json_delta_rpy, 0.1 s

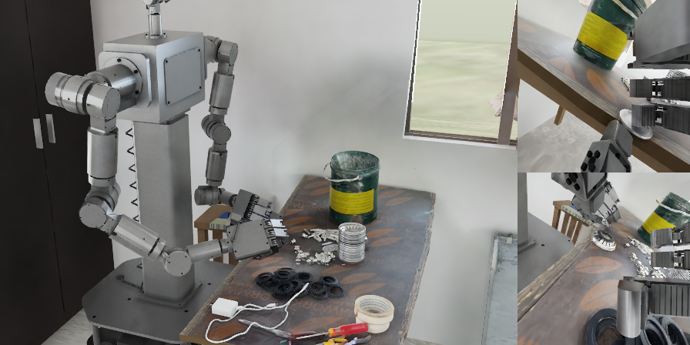R 367 -99 102, -28 80 -53, -96 -21 19, 78, tips -59 -49 146, -82 -138 145, -58 -158 143, -5 -90 64. L 309 198 6, 66 35 -67, 75 -38 54, 13, tips -58 95 115, -56 112 111, -31 134 120, -11 105 33. Camera 951 -1673 926, -33 88 -34, 94 35 0

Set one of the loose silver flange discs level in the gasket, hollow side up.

{"right": {"grip": 0.65}, "left": {"position": {"x": 1.9, "y": -1.1, "z": -0.2}, "grip": 0.05, "middle": {"middle_x": 1.2, "middle_y": -3.8, "middle_z": -2.2}}}
